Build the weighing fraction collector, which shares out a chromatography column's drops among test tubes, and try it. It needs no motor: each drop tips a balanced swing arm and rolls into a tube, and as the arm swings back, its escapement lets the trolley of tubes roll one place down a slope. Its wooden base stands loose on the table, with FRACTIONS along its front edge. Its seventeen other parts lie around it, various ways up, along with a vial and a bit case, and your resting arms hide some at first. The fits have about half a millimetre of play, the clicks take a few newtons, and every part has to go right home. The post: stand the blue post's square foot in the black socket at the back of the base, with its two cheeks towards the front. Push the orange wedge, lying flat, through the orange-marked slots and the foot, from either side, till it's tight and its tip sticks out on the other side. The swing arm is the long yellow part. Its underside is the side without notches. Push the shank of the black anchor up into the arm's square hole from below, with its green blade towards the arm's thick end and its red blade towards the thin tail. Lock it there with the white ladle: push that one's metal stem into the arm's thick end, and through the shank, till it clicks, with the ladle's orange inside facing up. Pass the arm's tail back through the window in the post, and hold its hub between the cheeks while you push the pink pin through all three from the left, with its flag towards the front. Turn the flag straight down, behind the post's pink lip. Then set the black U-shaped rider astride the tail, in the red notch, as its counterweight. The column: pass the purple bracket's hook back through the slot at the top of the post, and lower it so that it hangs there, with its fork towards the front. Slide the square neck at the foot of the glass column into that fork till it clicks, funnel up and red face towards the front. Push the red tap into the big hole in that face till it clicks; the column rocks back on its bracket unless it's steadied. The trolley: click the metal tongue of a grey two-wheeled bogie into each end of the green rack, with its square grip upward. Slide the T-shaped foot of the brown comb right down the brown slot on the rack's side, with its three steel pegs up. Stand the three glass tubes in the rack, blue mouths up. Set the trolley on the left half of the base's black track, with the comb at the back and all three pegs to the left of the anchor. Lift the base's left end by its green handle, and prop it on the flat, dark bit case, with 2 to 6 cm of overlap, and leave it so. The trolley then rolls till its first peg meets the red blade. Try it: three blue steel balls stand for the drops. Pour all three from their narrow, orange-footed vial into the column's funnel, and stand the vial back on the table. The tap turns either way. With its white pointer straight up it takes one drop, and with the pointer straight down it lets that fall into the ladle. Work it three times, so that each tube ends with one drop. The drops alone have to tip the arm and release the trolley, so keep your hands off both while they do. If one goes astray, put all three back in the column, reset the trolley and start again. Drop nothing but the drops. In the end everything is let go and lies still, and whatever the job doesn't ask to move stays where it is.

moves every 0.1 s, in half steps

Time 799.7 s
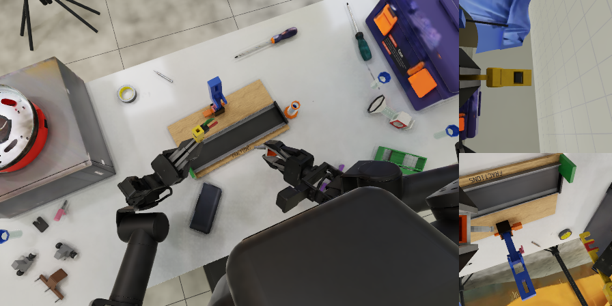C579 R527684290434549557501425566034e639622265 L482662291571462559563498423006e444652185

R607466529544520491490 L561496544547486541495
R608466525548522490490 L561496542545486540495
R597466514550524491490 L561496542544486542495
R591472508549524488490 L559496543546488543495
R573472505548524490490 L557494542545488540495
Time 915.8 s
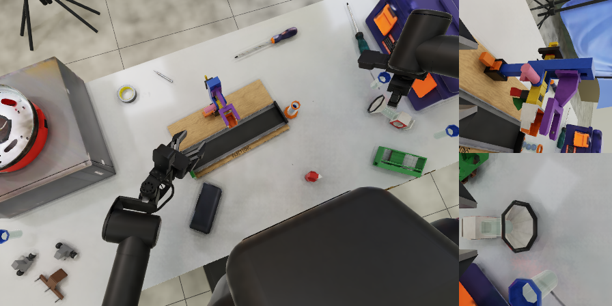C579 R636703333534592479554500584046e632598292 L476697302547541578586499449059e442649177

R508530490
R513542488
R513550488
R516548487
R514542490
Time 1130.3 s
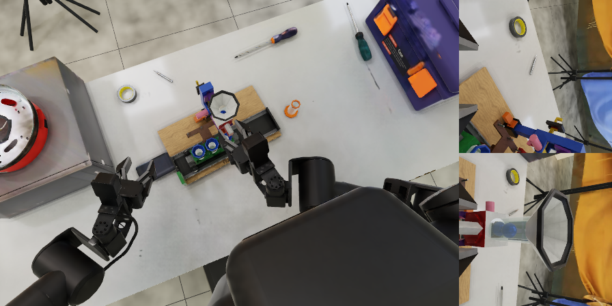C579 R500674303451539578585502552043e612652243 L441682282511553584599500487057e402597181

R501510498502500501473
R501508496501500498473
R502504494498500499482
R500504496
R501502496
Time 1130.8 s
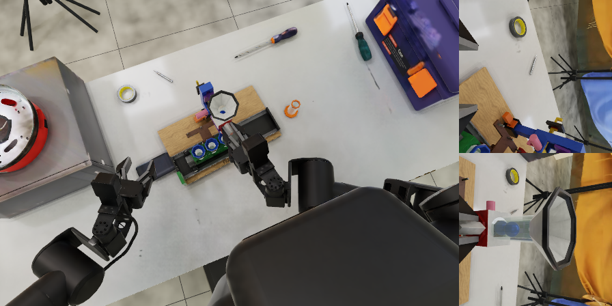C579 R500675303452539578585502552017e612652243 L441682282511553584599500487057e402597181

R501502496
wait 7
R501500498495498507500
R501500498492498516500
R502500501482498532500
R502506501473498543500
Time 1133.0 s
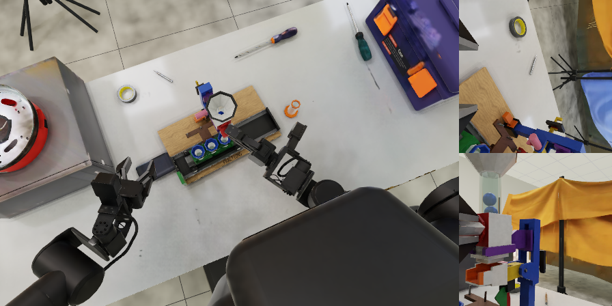C579 R501675302419491557490599502017e614650228 L441682282511553584599500487057e402597181

R499502504461500560500
R500500506462498563500
R500502506462498563500
R498502506462498563500
R497502503460498562500
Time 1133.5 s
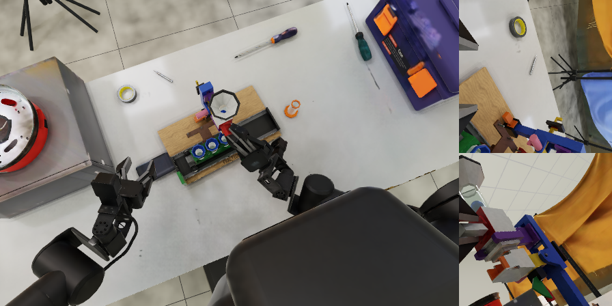C579 R502675302431468564437570467017e606654230 L441682282511553584599500487057e402597181

R495502502460496562500
R495502502460496562500
R493502502460496562500
R494502500465496553500
R492502499471496545500
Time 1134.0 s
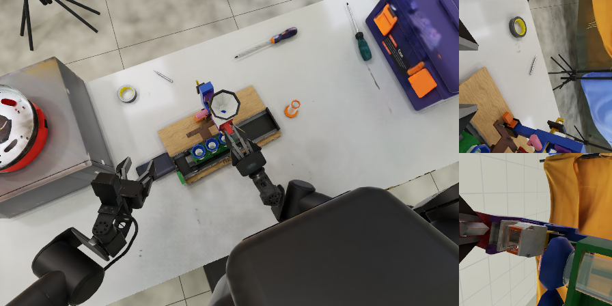C579 R502675303449459576415512449017e594658234 L441682282511553584599500487057e402597181

R494502500479496533500
R494500500485498522500e484504526
R496500500491500512500e496502522
R494498498
hold
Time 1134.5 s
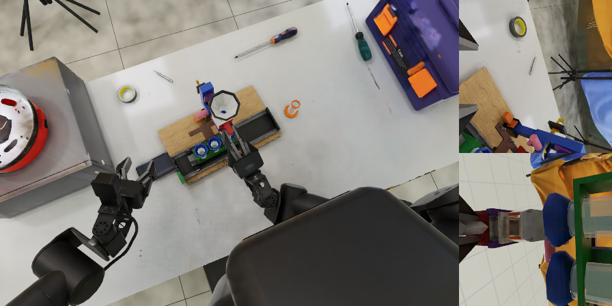C579 R501675302454460580414495449017e591658237 L441682282511553584599500487057e402597181

hold
hold
R499500502508500490500
R499500502513500481500
R503498503523502468500
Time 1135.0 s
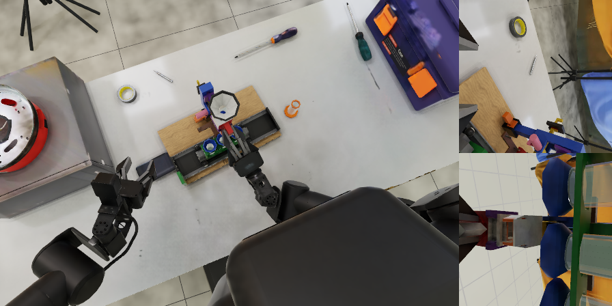C579 R500675303450459576415508448017e594658237 L441682282511553584599500487057e402597181

R503498499529504457500
R506498502535506447500
R504498501539504440500e560482499
R506496502542504437500e561480497
R504494500542504437500
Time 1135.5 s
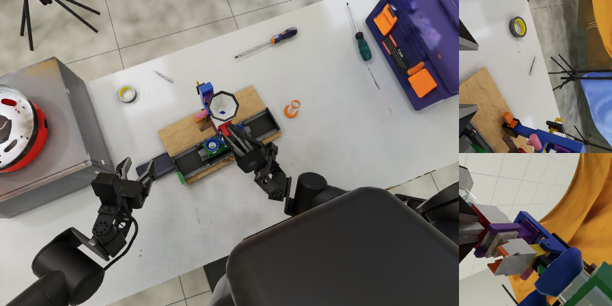C579 R500676303433465566431561462017e606655236 L441682282511553584599500487057e402597181

R505494498540504438500
R504496500540504438500
R504496500540502438500
R504496500540502438500
R503496497540502438500e523486489
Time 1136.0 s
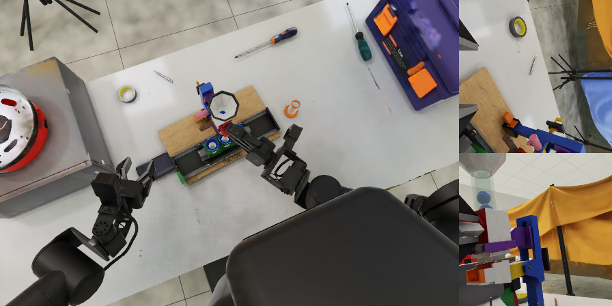C579 R500675303419489557487599500017e616650235 L441682282511553584599500487057e402597181

R501496496538502437500e518490492
R504496500538504437500
R503496499538502437500
R499496497538502437500
R498496499538502437500
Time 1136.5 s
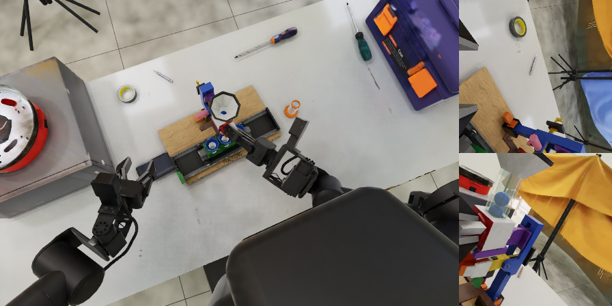C579 R501676302422516560541586531017e620647236 L441682282511553584599500487057e402597181

R498496499538502437500
R498494499538502437500
R498496499536502437500
R496494500537502435500
R496494500533502444500e472516519
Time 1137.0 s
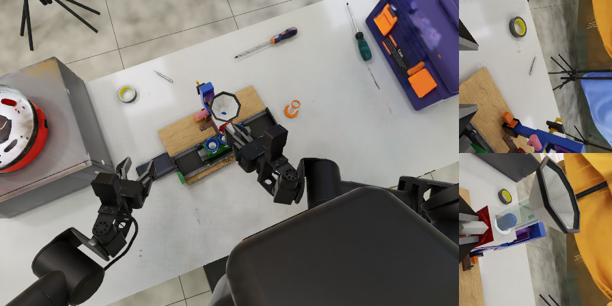C579 R501676302441537572580531551017e618648245 L441682282511553584599500487057e402597181

R496492500527502455500e466518511
R496494500518502468500
R493490502515500478500
R496492500508500490500
R494492500
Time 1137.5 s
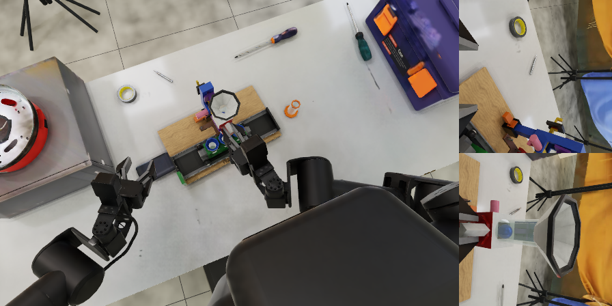C579 R501676302452540578585499552017e613651247 L441682282511553584599500487057e402597181

R497496501
R497496501
R497496501
R497496501
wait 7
R500500500494500511500
R500500500488498521500
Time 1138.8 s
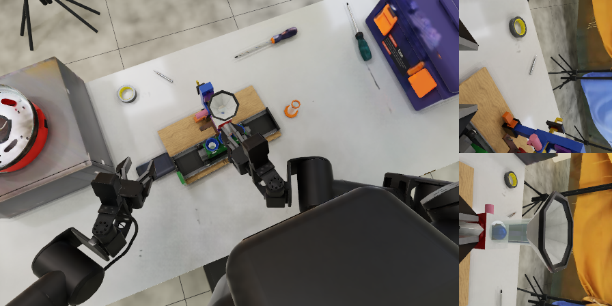C579 R499674302449538577585507553017e613651246 L441682282511553584599500487057e402597181

R506508500479498533500
R506510500473498543500
R511512500468498552500
R511512500463498559500
R511512500462498563500
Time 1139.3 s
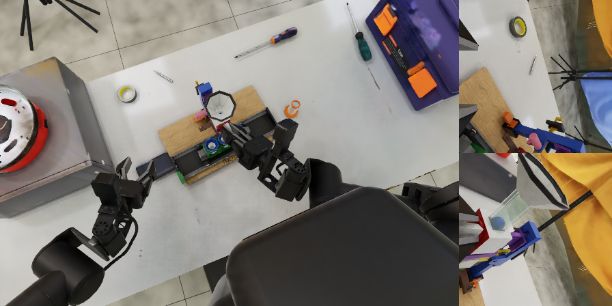C579 R499673302431529566569554548017e619648241 L441682282511553584599500487057e402597181

R508512501462498563500
R508512501461500560500e496500460
R506510500461500560500e490504462
R506508500460500562500
R506508502460500562500
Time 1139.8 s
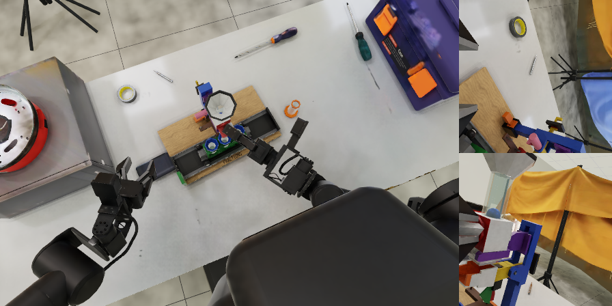C579 R500674302418505558520596521017e618648233 L441682282511553584599500487057e402597181

R506508502460498562500
R504508501460498562500
R503506503461500560500
R500504504460500562500
R502504505460498562500
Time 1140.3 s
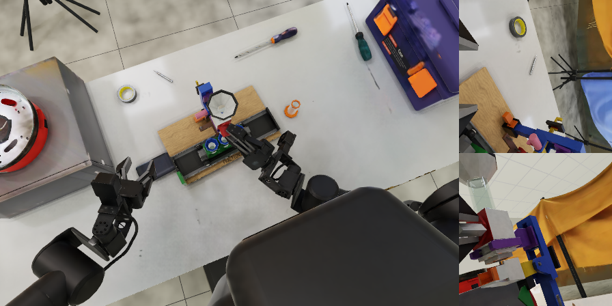C579 R500674302423478560461590483017e612651232 L441682282511553584599500487057e402597181

R502504505460498562500
R500504504460498562500e452520502
R497506501460496562500e447520504
R500508504458498561500
R499508502459496559500
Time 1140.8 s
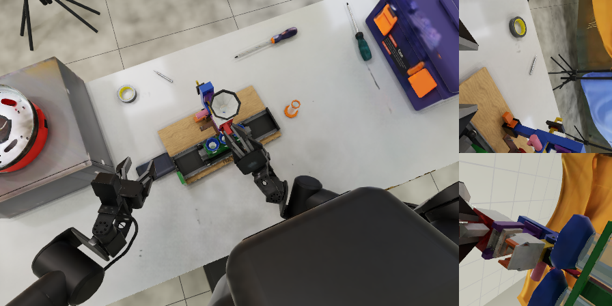C579 R501674303441461570420541456017e601656233 L441682282511553584599500487057e402597181

R496506499464496553500
R496506499471496545500
R496506499478496530500e473506522
R496506499484498520500e485504522
R499502497494498511500
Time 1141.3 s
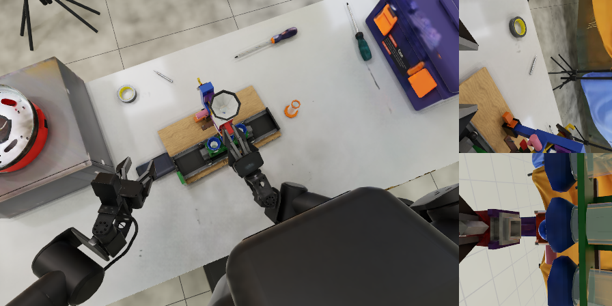C579 R501674303454460579414497449017e591658237 L441682282511553584599500487057e402597181

R499504497
hold
hold
R500502500505500491500
R500502500511500483500
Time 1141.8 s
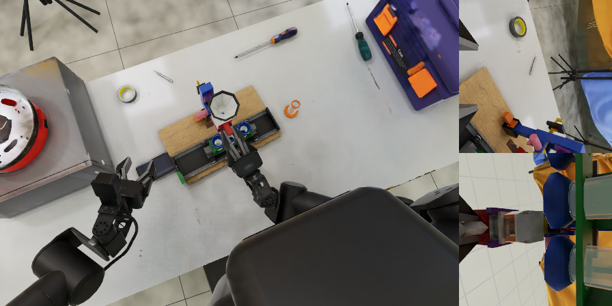C579 R500675302452459578415500448017e592658238 L441682282511553584599500487057e402597181

R506502502521502467500
R506502500529504455500
R508502501535506445500
R508500503540506438500
R510500502541504436500e562478495
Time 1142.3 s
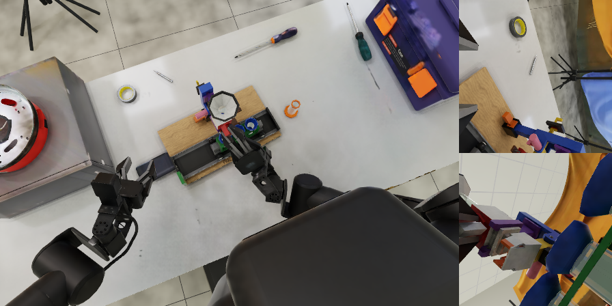C579 R500675302436463567427555460017e604655237 L441682282511553584599500487057e402597181

R508498501540504438500
R506498500540504438500
R506498500540504438500
R508498501541502436500
R507498498539502435500
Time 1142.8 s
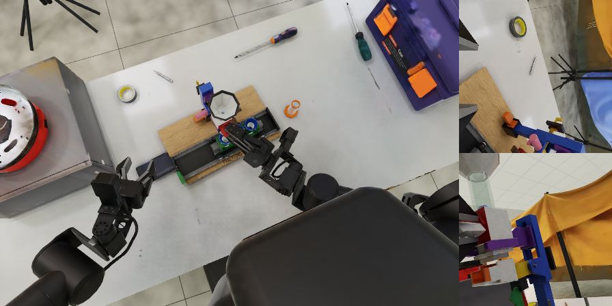C579 R500675303420484558475597493017e615650236 L441682282511553584599500487057e402597181

R505498498538502437500e525486490
R502500494537502439500e518488492
R506500500538504437500
R503498497537502435500
R501498496536502437500
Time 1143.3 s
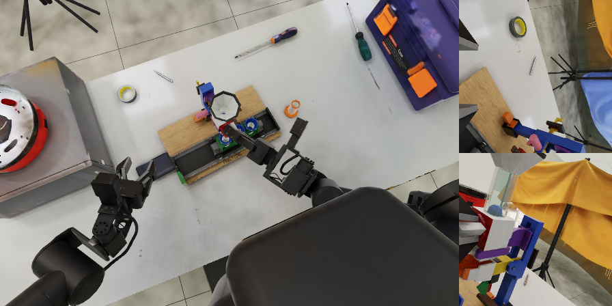C579 R500675302421513559535589528017e620648237 L441682282511553584599500487057e402597181

R501496498538502437500
R501498498539502435500
R500496500536502437500
R498496499536502437500
R498494499537502435500e478512524
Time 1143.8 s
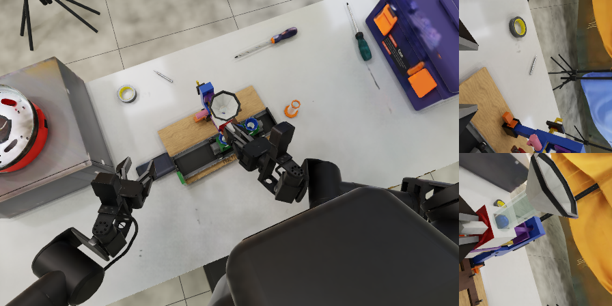C579 R501676302438535570578538550017e619648244 L441682282511553584599500487057e402597181

R498494499531502445500e472514517
R496494500527502455500
R496496500521500467500
R496494499513500477500
R498496499506500489500
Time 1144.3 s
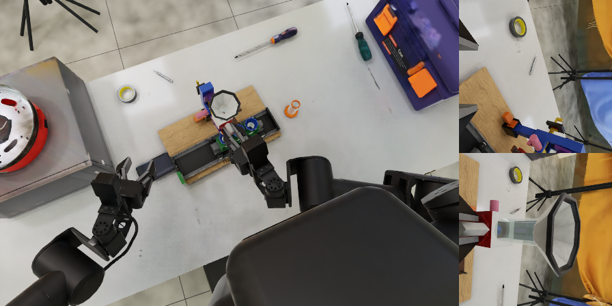C579 R501676302452540578585500552017e613651248 L441682282511553584599500487057e402597181

R496496499
hold
hold
hold
R500502500494500511500
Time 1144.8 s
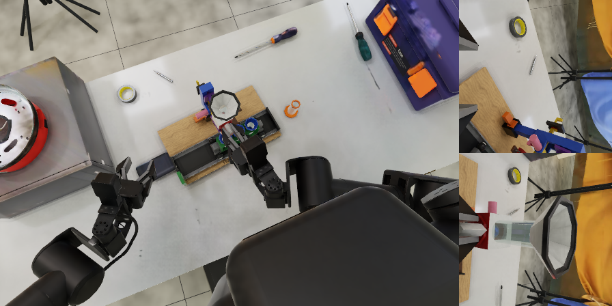C579 R500675302451539578585502552017e613651248 L441682282511553584599500487057e402597181

R500502500488500521500
R506506500479498533500
R506506500473498543500
R509508503467498554500
R510508502463498561500
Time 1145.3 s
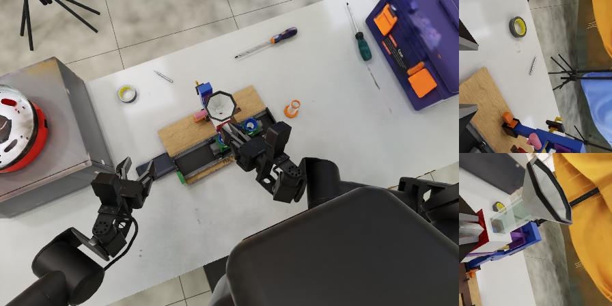C579 R499674302435533569575542551017e618648244 L441682282511553584599500487057e402597181

R512510502463500561500
R508510501463500561500
R506508502462500563500
R506508502462500563500e492504463
R506506502462498563500e487506465
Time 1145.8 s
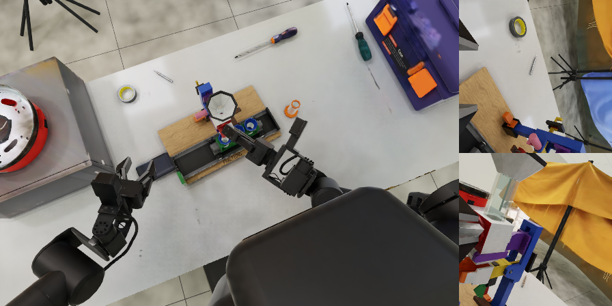C579 R500674302420510559532591528017e619648236 L441682282511553584599500487057e402597181

R506506502460498562500
R505506504460500562500
R503504503460500562500
R503504503460500562500
R502502505462500563500
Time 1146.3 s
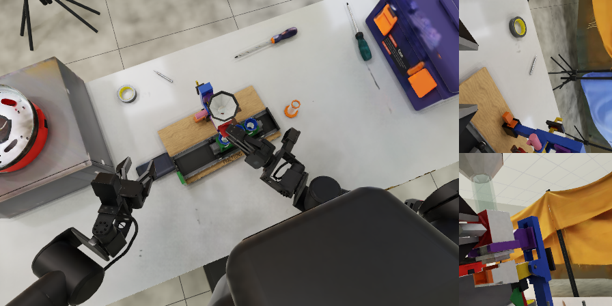C579 R501674302421483558472596491017e615650232 L441682282511553584599500487057e402597181

R502502505460498562500
R500502506460498562500
R500502506460498562500
R497504503460496562500
R497504501460496562500
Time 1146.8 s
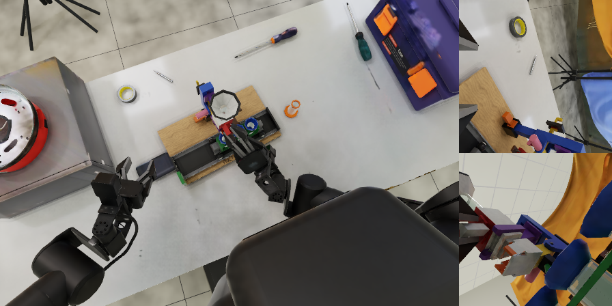C579 R501674302438462569423548458017e603655235 L441682282511553584599500487057e402597181

R497504501458496561500e442518508
R496504500464496553500
R496504500471496545500
R497502501479498533500
R497502501485498522500
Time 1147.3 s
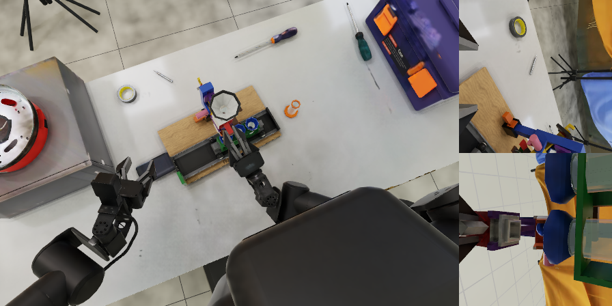C579 R501675303453459578414500448017e592658237 L441682282511553584599500487057e402597181

R498500499491498512500
Re502500511
Re505500510
hold
hold
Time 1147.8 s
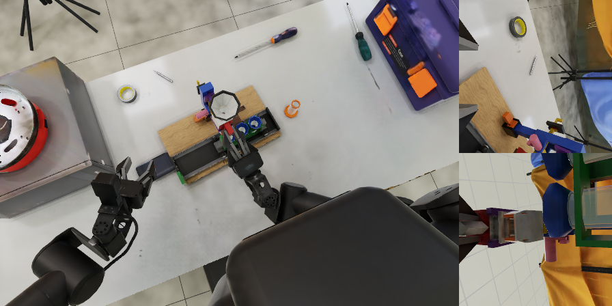C579 R501675302454460579415495448017e591658238 L441682282511553584599500487057e402597181

hold
hold
hold
hold
hold
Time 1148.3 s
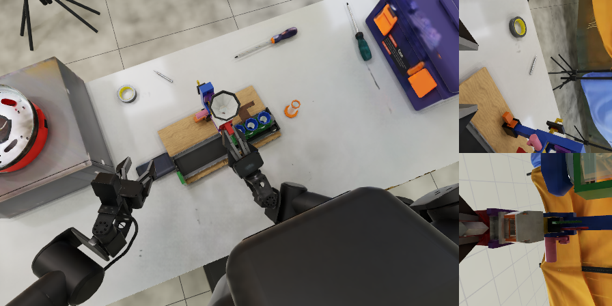C579 R501675302454460579415495448017e591658238 L441682282511553584599500487057e402597181

hold
hold
R500500500500500500540
R500500500500500500540
R500500500500500500534
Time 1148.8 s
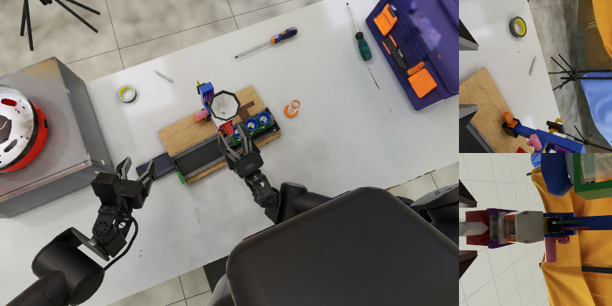C579 R501675302454460579415495448052e591658238 L441682282511553584599500487057e402597181

R500500500500500500515
R500500500500500500505
hold
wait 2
R504500495509502488500
R506502489515502476500
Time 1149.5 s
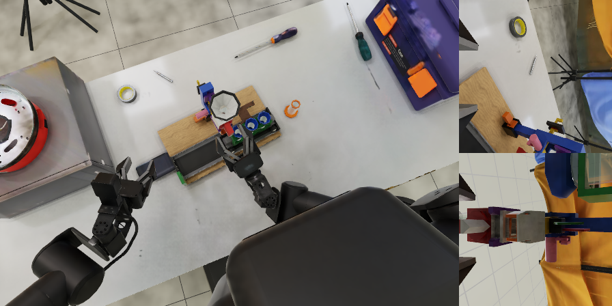C579 R500675302452459578415500448061e592658238 L441682282511553584599500487057e402597181

R514504486525504462500
R515502482531504452500
R519502484533506450500
R518500479533504450500
R520504475531504452500
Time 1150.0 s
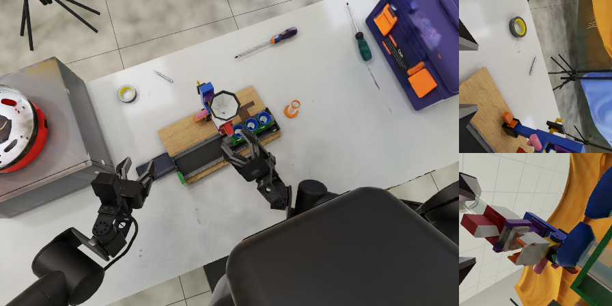C579 R503675297436463567426554459061e607653234 L441682282511553584599500487057e402597181

R524506470530504453500
R542532473517496449500
R559556479503492446500
R564554489500490442500
R555538495501490441500
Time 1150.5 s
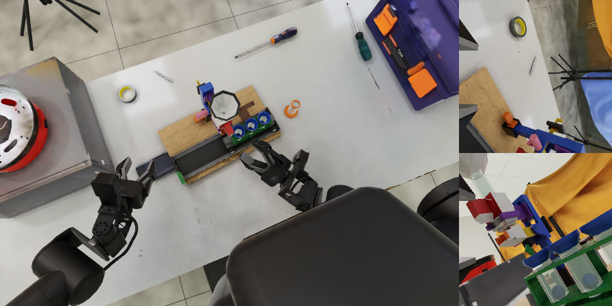C579 R513685292421490560461584463061e623644230 L441682282511553584599500487057e402597181

R553526500502490441500
R549524499500488442500
R548522503501488441500
R547518505502490441500
R541514504502490448500e527470508
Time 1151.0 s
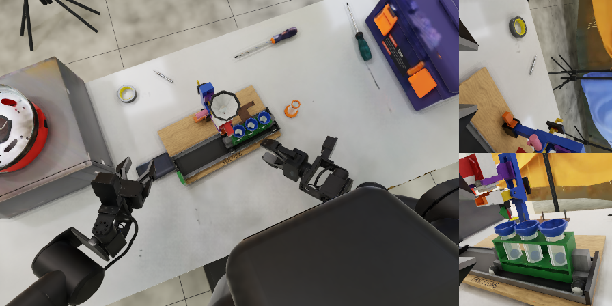C579 R526693293422536552516591462061e637632234 L441682282511553584599500487057e402597181

R535512502502490454500e518478509
R528508504502494467500
R518506502500496477500
R510502502500498487500
R501498503
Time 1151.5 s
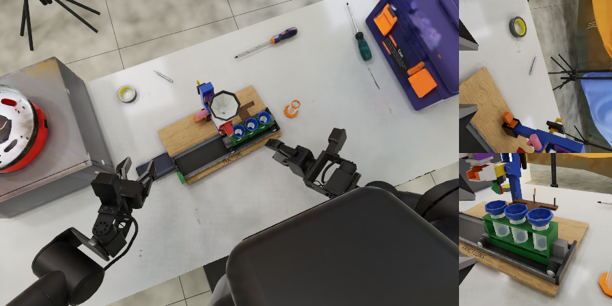C579 R532696293433556548544583464061e640628236 L441682282511553584599500487057e402597181

hold
hold
hold
hold
hold
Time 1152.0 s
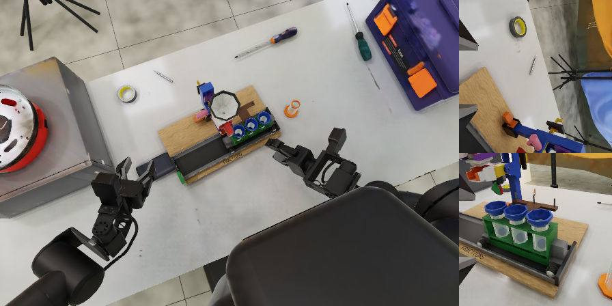C579 R532696294433556548544583464061e640628236 L441682282511553584599500487057e402597181

hold
hold
hold
hold
hold
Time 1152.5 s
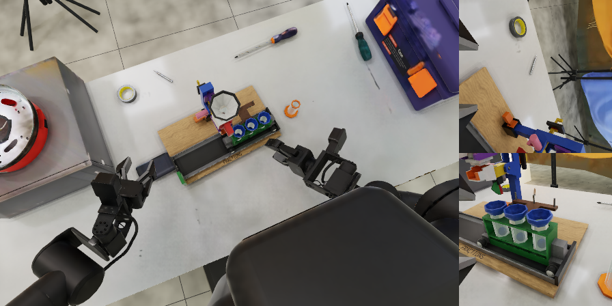C579 R532696294433556548544583464061e640628236 L441682282511553584599500487057e402597181

hold
hold
hold
hold
hold
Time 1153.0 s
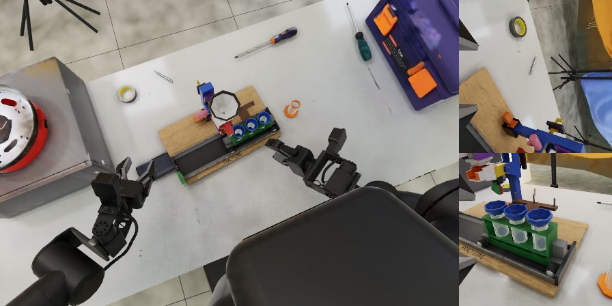C579 R532696294433556548544583465061e640628236 L441682282511553584599500487057e402597181

done
